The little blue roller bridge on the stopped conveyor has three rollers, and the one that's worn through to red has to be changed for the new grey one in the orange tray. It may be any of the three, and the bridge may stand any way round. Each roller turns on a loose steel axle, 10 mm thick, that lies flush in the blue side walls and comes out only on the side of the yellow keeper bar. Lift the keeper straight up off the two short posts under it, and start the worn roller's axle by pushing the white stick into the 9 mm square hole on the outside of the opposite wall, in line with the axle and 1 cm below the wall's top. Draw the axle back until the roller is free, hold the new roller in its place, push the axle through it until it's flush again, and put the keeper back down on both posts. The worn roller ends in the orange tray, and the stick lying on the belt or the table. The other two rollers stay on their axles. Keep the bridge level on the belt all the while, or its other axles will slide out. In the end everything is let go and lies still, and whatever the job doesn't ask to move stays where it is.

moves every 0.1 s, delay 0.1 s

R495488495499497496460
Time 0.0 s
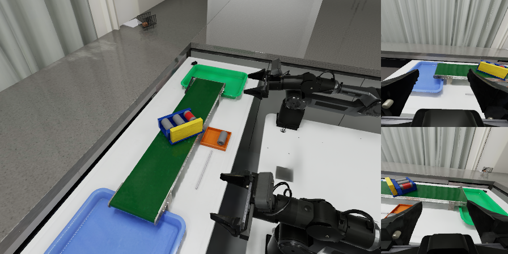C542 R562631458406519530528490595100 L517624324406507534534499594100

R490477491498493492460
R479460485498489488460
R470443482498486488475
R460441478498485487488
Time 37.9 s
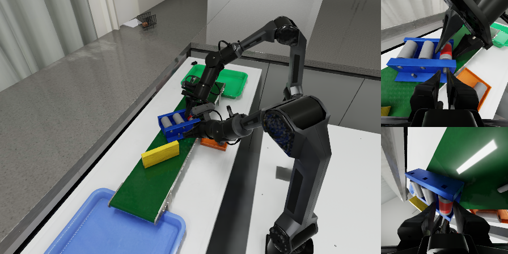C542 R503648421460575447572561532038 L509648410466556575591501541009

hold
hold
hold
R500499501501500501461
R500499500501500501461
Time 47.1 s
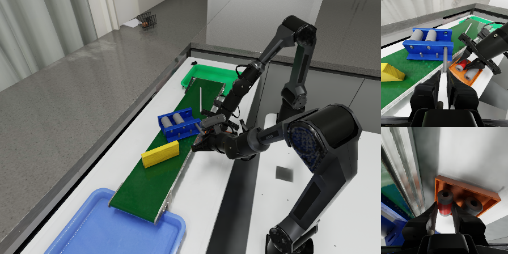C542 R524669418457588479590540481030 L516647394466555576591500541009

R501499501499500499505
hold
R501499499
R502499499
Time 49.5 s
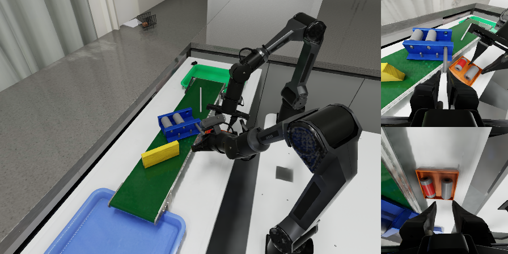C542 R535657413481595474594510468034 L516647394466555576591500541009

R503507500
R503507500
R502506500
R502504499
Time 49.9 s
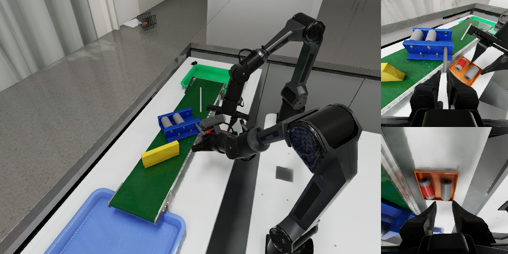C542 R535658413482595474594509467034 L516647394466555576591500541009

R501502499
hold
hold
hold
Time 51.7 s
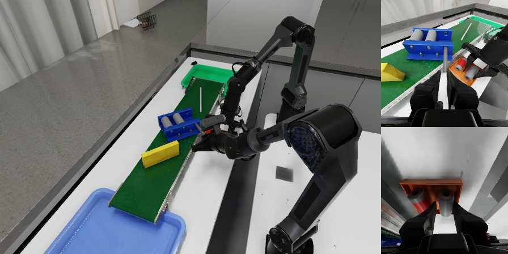C542 R535670413483595474593506464034 L516647394466555576591500541010

R500499500500500499471
R500499500500500500471
R500499500500500500471
R500485499
R500471499500499500490
R492457502500493505490
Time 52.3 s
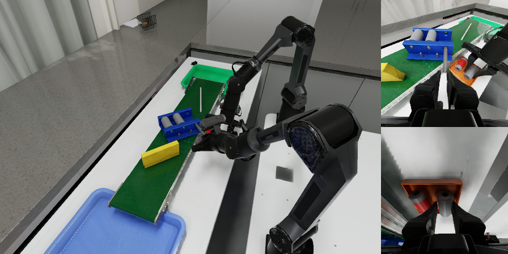C542 R535668413484595473593506464030 L516647394466555576591500541010

R484450504500488510490
R478453507501483515490
R475458507501481516490
R474463508501480517490
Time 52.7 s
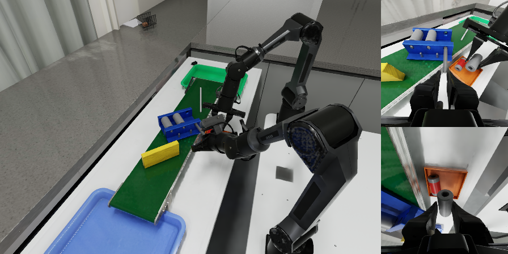C542 R530655415479593471596514475030 L516647394466555576591500541010

R472465507500480518490
R473467505499480518490
R473469505498480518490
R474471505498480518490
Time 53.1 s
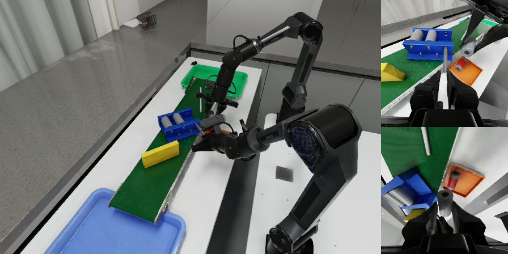C542 R522646418471589465595530497030 L516647394466555576591500541010

R474474505499480518490
R475477505499481518490
R475479505499481518490
R476482503498483516490
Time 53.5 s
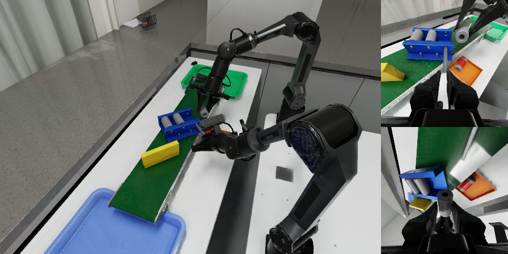C542 R514640421464583457587546518030 L516647394466555576591500541010

R478485501498486514490
R482487499497489511490
R487489498497493508490
R489491496497496506490
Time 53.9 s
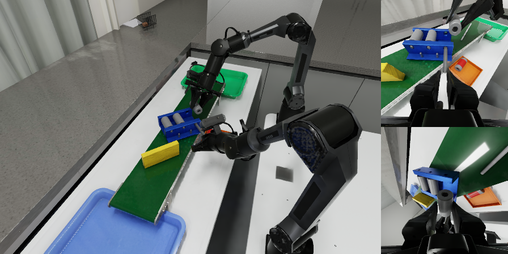C542 R508638423462578451577557531030 L516647394466555576591500541010

R490493495497497505490
R490495494497498505490
R489495494497499505490
R489494495497499505490
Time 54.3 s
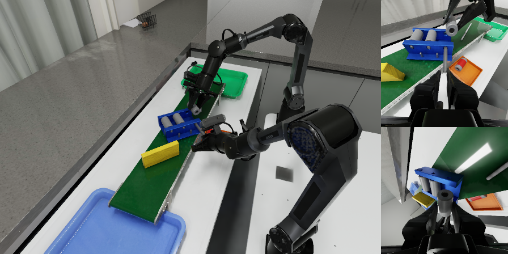C542 R506639423462577450574558534030 L516647394466555576591500541010

R491492495497500504490
R492490496498501504490
R493489497498501504490
R493488497498501504490
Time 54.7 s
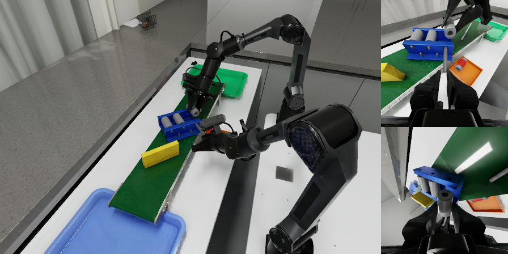C542 R505641422463577448573559535030 L516647394466555576591500541010

R493488497498501504490
R493489496498501504490
R495491497498501503490
R497493497
R498495498
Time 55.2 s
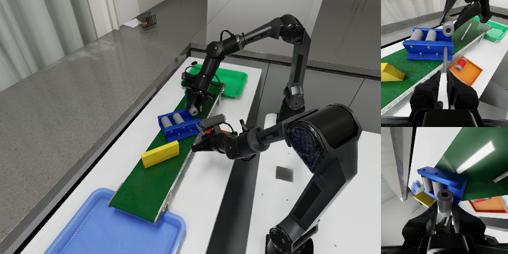C542 R504639422461576448572560534030 L516647394466555576591500541010

R499496499
R500497499
R500498499
hold
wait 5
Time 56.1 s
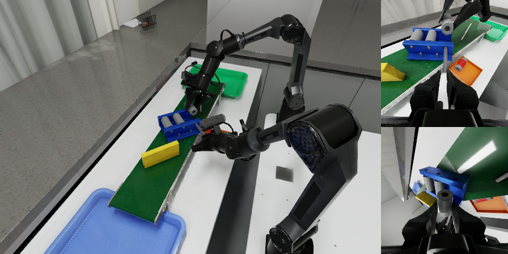C542 R503638422460575447572561533030 L516647394466555576591500541010

hold
R500503499
R499507498
R499509497
R500512497501501499490
R502512498
R502511499
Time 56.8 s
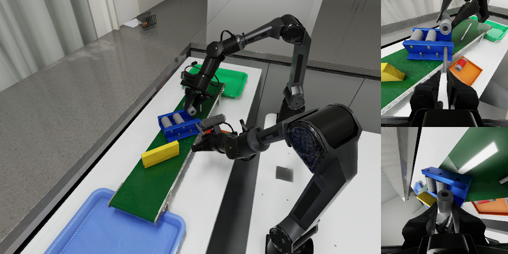C542 R502638421458574448570563533030 L516647394466555576591500541010

R502510500
R503509500
R503509501
R503509501
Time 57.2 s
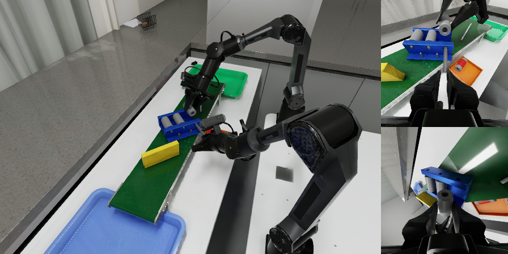C542 R502639421458574448570563533030 L516647394466555576591500541010

R502513501
R501516500
R500512500
R500510500
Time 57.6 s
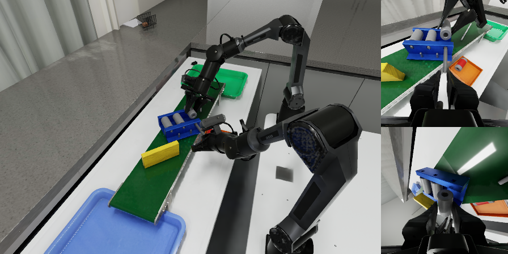C542 R503642421459575449572561533030 L516647394466555576591500541010

R500510500
R501511499
R501508499
R501508499
